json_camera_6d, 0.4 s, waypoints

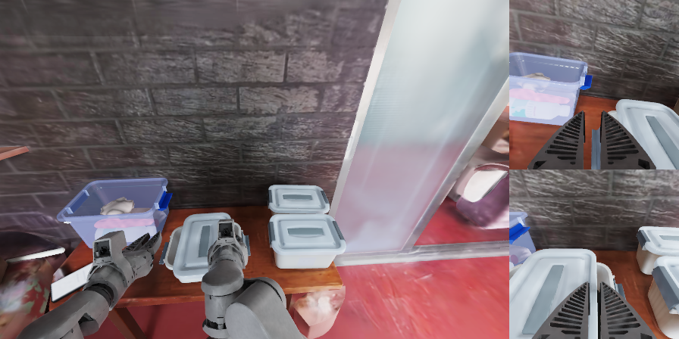R -82 223 674, -9 3 100, 99 -4 9, 18. L -317 209 639, -5 -16 99, 99 -17 2, 28. Base. Camera 703, 1 -84 -54
{"right": {"position": [-0.082, 0.223, 0.674], "rotation": [-0.047, -0.998, 0.029, 0.995, -0.044, 0.091], "gripper": 0.018}, "left": {"position": [-0.317, 0.209, 0.639], "rotation": [-0.163, -0.973, -0.163, 0.985, -0.169, 0.024], "gripper": 0.028}, "base": [0.000, 0.000, 0.000]}

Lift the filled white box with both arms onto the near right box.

{"right": {"position": [-0.061, 0.207, 0.671], "rotation": [0.009, -1.000, 0.002, 0.990, 0.009, 0.142], "gripper": 0.024}, "left": {"position": [-0.286, 0.224, 0.651], "rotation": [-0.165, -0.972, -0.167, 0.985, -0.171, 0.021], "gripper": 0.028}, "base": [0.000, 0.000, -0.001]}
